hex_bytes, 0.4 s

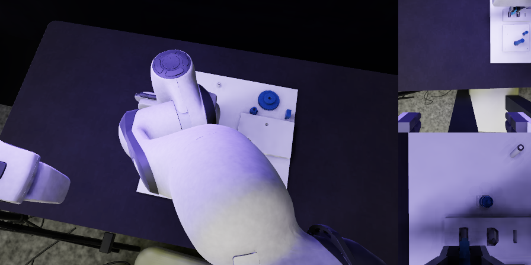R -49 749 297, 0 100 1, 98 0 -20, 8. L -291 493 87, 1 100 -2, 98 -1 -21, 78. Camera 807, 0 94 33, 100 0 0

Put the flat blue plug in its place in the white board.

7FF7FD872800800800FFF800800800800800800000
